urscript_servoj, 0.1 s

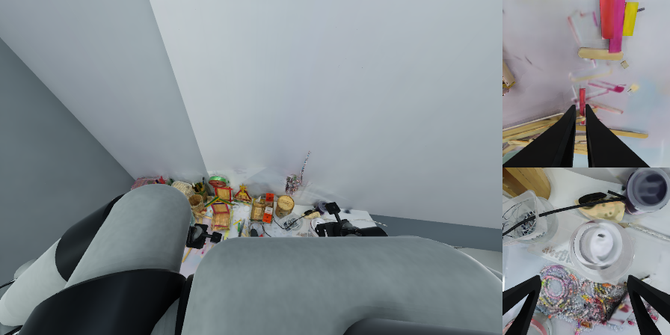R joints 51 37 23 -147 19 63 -13, 304 -278 145, 44 8 -89, 17 -98 0, 89. L joints 8 66 -39 -106 -39 19 -45, 285 302 30, 0 1 -100, -99 13 1, 9. Torso joints 411. Base. Camera 65 59 788, 69 0 -72, 0 -100 0
servoj([0.8937, 0.6500, 0.4037, -2.5592, 0.3288, 1.0925, -0.2246]) # right
rq_move(2) # right
servoj([0.1358, 1.1546, -0.6786, -1.8575, -0.6819, 0.3381, -0.7783]) # left
rq_move(229) # left
set_torso([0.411])
set_base([0.000, 0.000, 0.0000])

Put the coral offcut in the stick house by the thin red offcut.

servoj([0.1358, 1.1460, -0.6754, -1.8414, -0.6863, 0.3145, -0.7783]) # left
rq_move(207) # left
